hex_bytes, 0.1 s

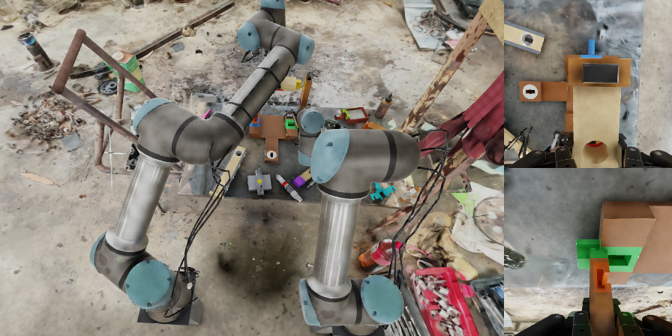R 232 910 867, 4 67 75, -100 -1 6, 23. L 118 744 876, 16 99 -1, 5 0 100, 45. Camera 1015, 2 84 54, 100 -2 0

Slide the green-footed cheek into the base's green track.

80180B7FF800800800FF5800800800800800800F0E
